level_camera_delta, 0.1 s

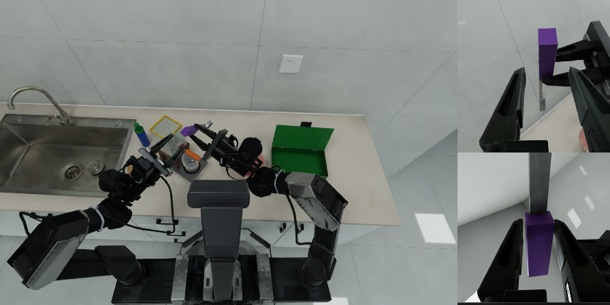R -94 562 419, -81 -22 54, -53 66 -52, 24. L -146 549 366, 68 -33 65, 73 34 -59, 39. Camera 981, 1 85 52, 100 -1 0

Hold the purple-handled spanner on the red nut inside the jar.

R500499500500500500476 L500500500500500500501
